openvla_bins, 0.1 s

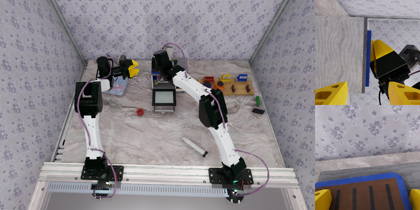R 37 -246 1003, 0 -51 86, 99 10 6, 79. L -119 -211 1000, 96 -24 14, -2 -57 -82, 40. Camera 906, -2 -53 -85

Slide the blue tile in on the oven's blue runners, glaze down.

125 127 128 128 127 128 218 128 128 128 128 128 128 111
